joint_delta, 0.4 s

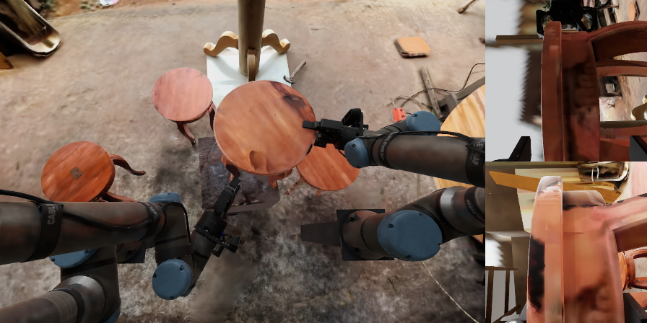R joints -69 -96 -147 -117 213 -90, 315 -182 782, 23 97 -2, -1 -2 -100, 74. L joints -167 -98 -147 -115 -137 -90, 153 16 778, 86 -51 -1, -1 1 -100, 87. Camera 16 6 1428, 29 -1 -96, -1 -100 0

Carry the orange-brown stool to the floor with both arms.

R500500500500500500461 L536493513494536500501
